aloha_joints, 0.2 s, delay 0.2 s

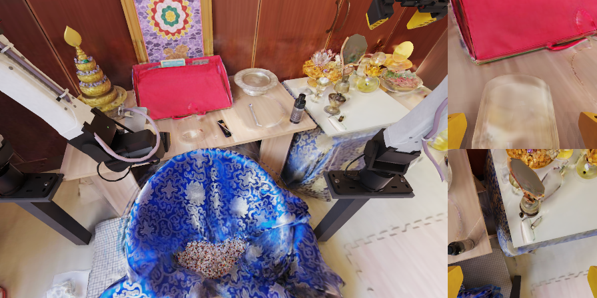R joints -12 78 98 -83 -6 -12, 281 -507 306, 47 1 -88, 2 -100 0, 94. L joints -87 111 48 -9 -62 -71, 163 146 31, 89 -10 -44, -11 -99 2, 86. Camera -315 -68 500, 67 -2 -75, -2 -100 1
[-1.526, 1.937, 0.834, -0.160, -1.076, -1.241, 0.91, -0.213, 1.354, 1.704, -1.445, -0.103, -0.203, 1.00]

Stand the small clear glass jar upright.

[-1.519, 1.950, 0.827, -0.145, -1.094, -1.213, 0.91, -0.213, 1.354, 1.704, -1.445, -0.103, -0.203, 1.00]
